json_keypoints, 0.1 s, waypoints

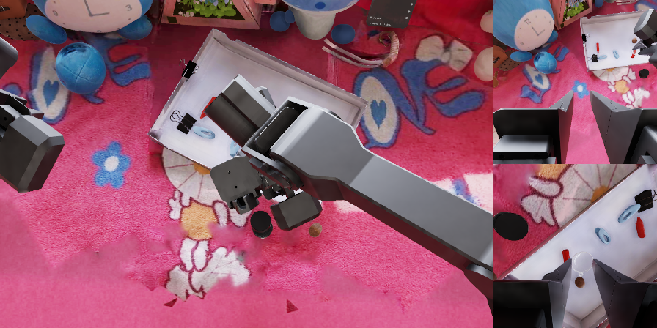R 281 -46 54, 22 13 -97, 84 47 26, 25. L 270 221 243, 37 -22 -90, -53 -85 -1, 21. Camera 111 -28 698, 24 2 -97, 6 -100 0
{"right": {"points": [254.5, -61.1, 170.4, 261.8, -56.3, 48.6, 299.9, -34.8, 60.1]}, "left": {"points": [225.7, 247.3, 351.2, 258.9, 203.2, 242.6, 280.7, 237.8, 243.0]}}

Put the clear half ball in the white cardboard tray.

{"right": {"points": [289.0, -54.2, 149.8, 297.0, -47.7, 28.4, 332.6, -27.4, 39.3]}, "left": {"points": [226.1, 246.2, 351.4, 259.1, 202.1, 242.7, 280.9, 237.6, 242.9]}}
